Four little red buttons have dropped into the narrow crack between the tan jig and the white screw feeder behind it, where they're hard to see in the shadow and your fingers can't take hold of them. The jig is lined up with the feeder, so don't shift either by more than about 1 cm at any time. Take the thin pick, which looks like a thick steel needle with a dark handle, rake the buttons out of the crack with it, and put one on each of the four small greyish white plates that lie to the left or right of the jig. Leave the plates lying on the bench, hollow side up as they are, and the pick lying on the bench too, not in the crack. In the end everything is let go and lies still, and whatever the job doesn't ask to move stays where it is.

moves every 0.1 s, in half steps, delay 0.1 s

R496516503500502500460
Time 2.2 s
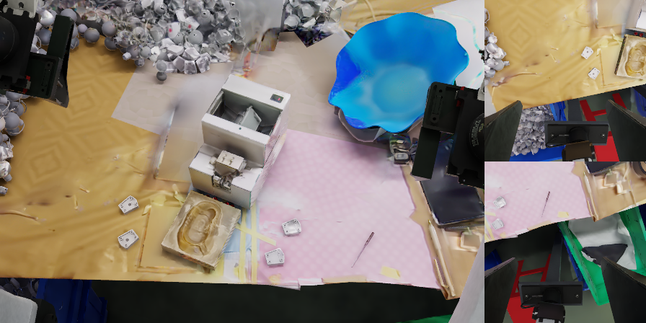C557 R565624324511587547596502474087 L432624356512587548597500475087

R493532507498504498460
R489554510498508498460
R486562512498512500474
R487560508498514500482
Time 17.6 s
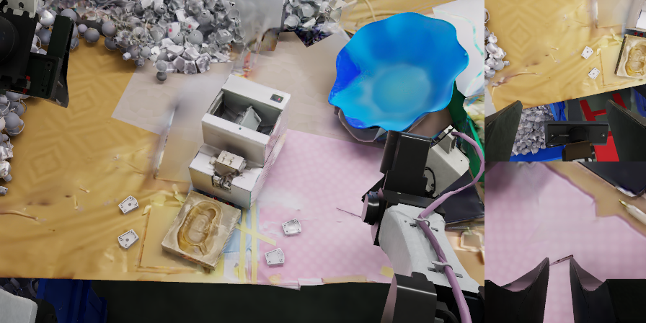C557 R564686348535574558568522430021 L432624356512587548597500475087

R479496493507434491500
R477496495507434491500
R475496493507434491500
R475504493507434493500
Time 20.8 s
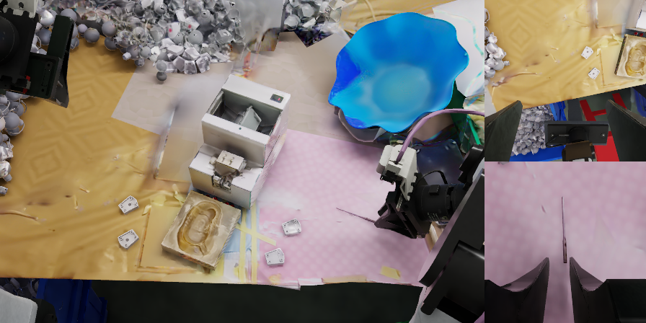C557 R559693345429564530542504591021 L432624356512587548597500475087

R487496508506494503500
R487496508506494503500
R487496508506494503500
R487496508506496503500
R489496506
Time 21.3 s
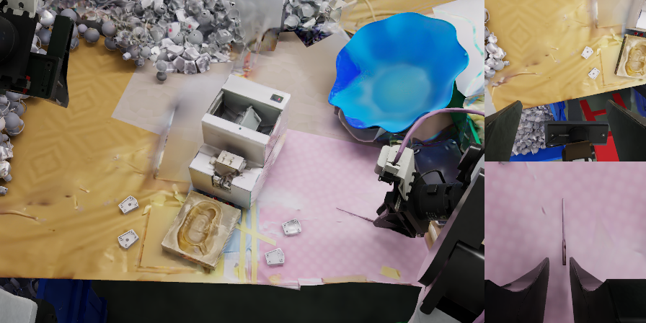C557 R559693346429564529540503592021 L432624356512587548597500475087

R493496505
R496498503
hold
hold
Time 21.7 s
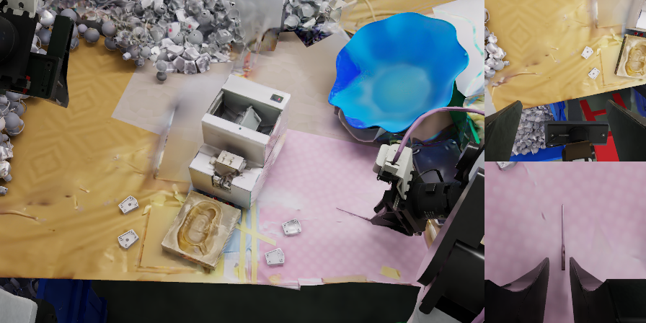C557 R558692346427562530540502592021 L432624356512587548597500475087

hold
hold
R502506502
R505510505
R507514507
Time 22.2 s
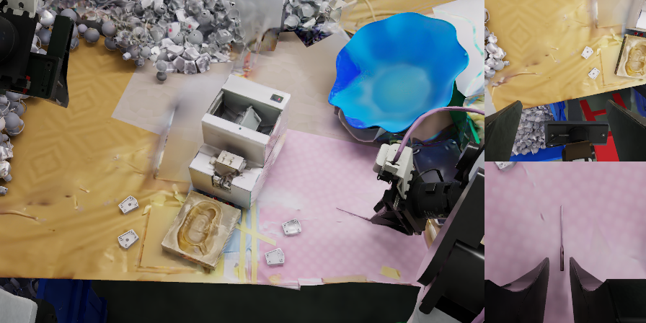C557 R558692347427562530540501592021 L432624356512587548597500475087

R507516507502500498500
R507514509
R507512507
R502514500
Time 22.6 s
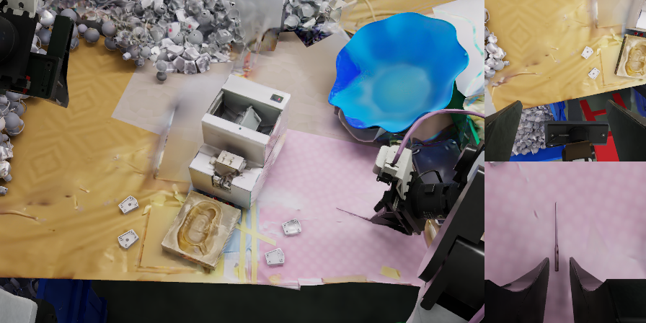C557 R558695348428562531540500592021 L432624356512587548597500475087

R499516496496498501500
R499516494
R499516494494500501500
R499514494
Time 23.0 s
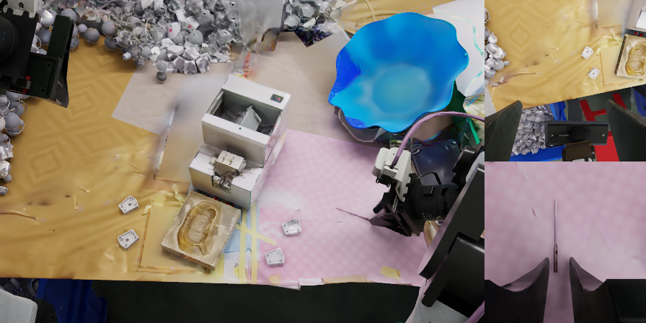C557 R558697348428562531539500592021 L432624356512587548597500475087

R499516494494500503500
R497518492494500503500
R500500500500500500500
R500500500
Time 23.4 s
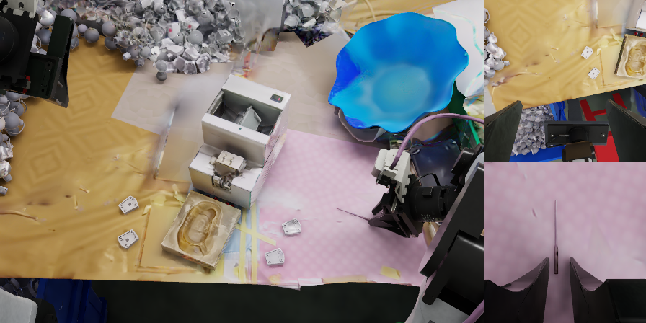C557 R558697348427561530539501592021 L432624356512587548597500475087

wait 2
R500506498498500500500
R499508496
R499508496498500500478
R499508496496500503478
R497508494496500503492
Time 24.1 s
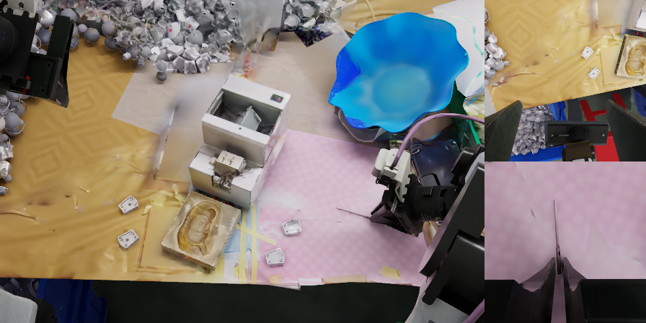C557 R558697348427561531539501592006 L432624356512587548597500475087

R499508494
R499508494
R499508494
R506480503501500496497
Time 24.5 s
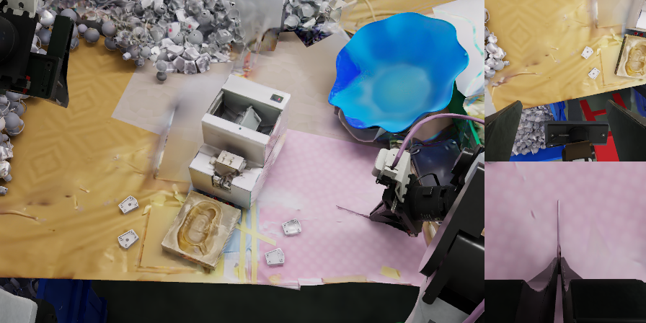C557 R558697348426560531539501592003 L432624356512587548597500475087

R512450512507500491497
R503442504506500487497
R492436497507500481497
R471432482506498471497
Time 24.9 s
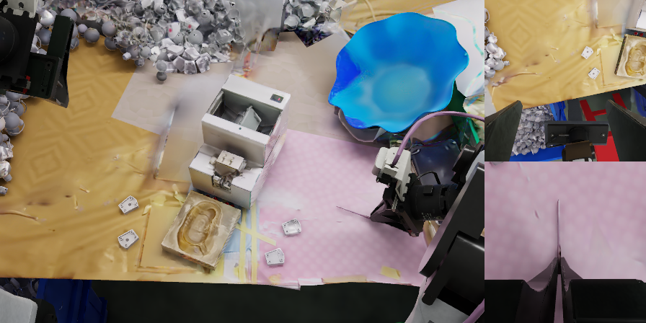C557 R558695348427562530539501592003 L432624356512587548597500475087

R457436470505498463497
R450446459500500458497
R447456453498502454497
R449462451495506452497
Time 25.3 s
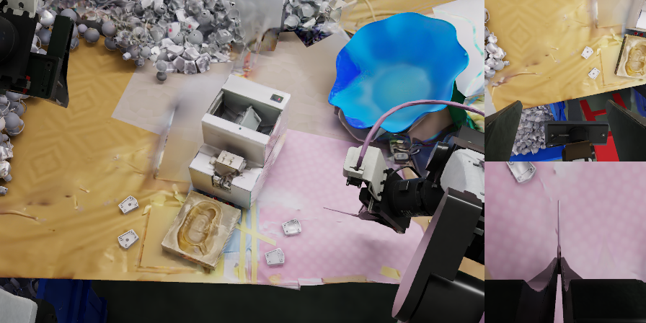C557 R549687344438573528533492594003 L432624356512587548597500475087

R450466448495508450497
R453468456497510450497
R454470462499512448497
R456474488499512450497
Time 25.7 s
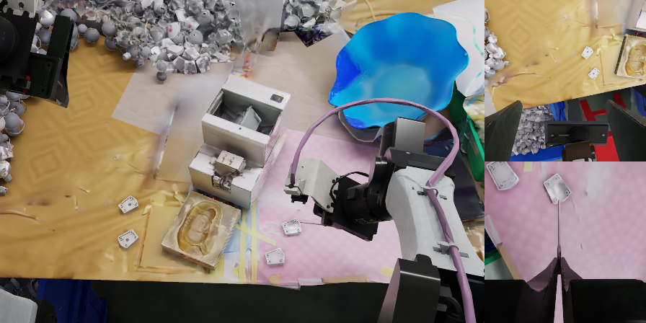C557 R536683337456586525525486596003 L432624356512587548597500475087

R455474512501514449497
R482478519503516463497
R478474533507518463497
R469474539506516459497
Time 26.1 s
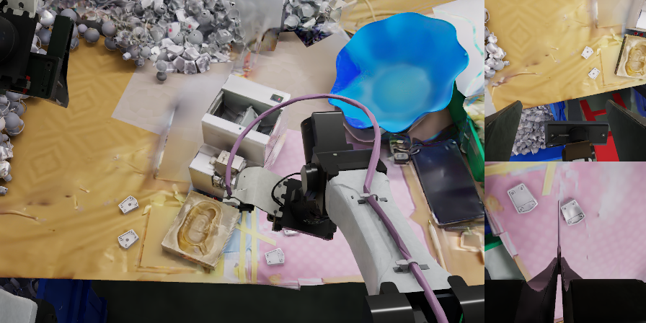C557 R526682336476595521519484597003 L432624356512587548597500475087

R472476532505512467497
R478478531506518471497
R480478533505520475497
R475478536505518477497
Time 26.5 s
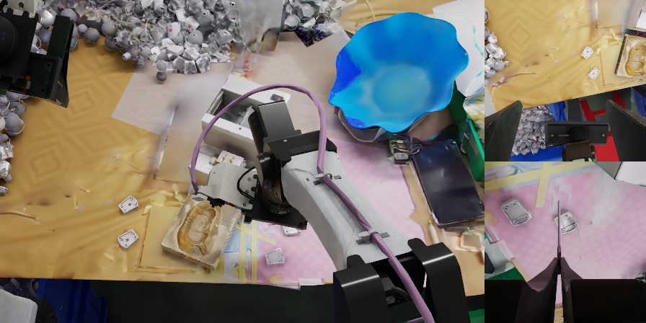C557 R519682339492598518518484597003 L432624356512587548597500475087

R476482534504522485497
R482482531505524489497
R486484530505524493497
R485484524505520495497
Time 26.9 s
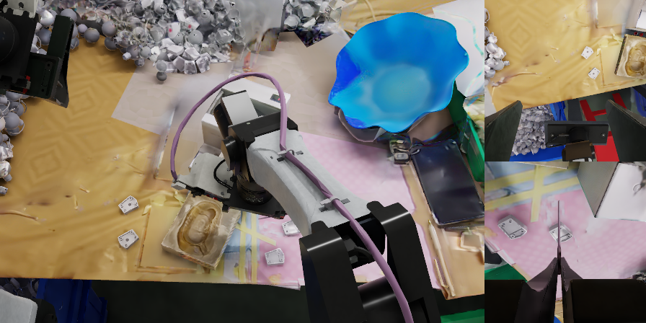C557 R514684343501599514523486596003 L432624356512587548597500475087

R491482521506518497497
R492486515506514499497
R494490513504514499497
R495494511504512497497
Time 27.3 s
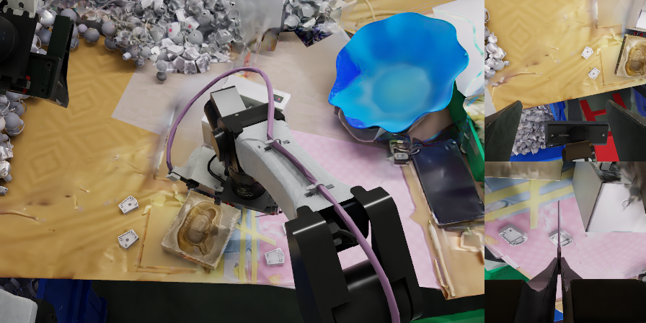C557 R512685344504599511529488595003 L432624356512587548597500475087

R493494511504512497497
R495488511506510499497
R498482512508508501497
R498482512508506501497
